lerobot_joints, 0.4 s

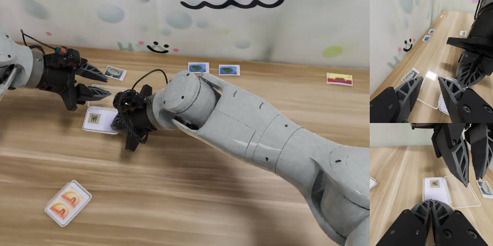R joints -30 -77 1 -65 45 21 28, 451 161 14, 9 71 -70, 99 -13 0, 0. L joints 47 -48 -48 -61 -14 11 -66, 528 197 51, 24 -67 -70, -94 -33 -1, 32. Camera 102 -21 801, 42 4 -91, 8 -100 0
{"right_j1.pos": -29.9, "right_j2.pos": -77.2, "right_j3.pos": 1.3, "right_j4.pos": -65.1, "right_j5.pos": 45.2, "right_j6.pos": 21.2, "right_j7.pos": 27.8, "right_grip.pos": 0, "left_j1.pos": 46.9, "left_j2.pos": -47.9, "left_j3.pos": -47.8, "left_j4.pos": -60.8, "left_j5.pos": -14.2, "left_j6.pos": 11.3, "left_j7.pos": -66.0, "left_grip.pos": 41}

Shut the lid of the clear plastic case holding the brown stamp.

{"right_j1.pos": -29.8, "right_j2.pos": -77.1, "right_j3.pos": 1.2, "right_j4.pos": -65.1, "right_j5.pos": 45.1, "right_j6.pos": 21.5, "right_j7.pos": 27.6, "right_grip.pos": 0, "left_j1.pos": 47.0, "left_j2.pos": -48.9, "left_j3.pos": -47.4, "left_j4.pos": -58.9, "left_j5.pos": -13.8, "left_j6.pos": 9.8, "left_j7.pos": -65.6, "left_grip.pos": 43}
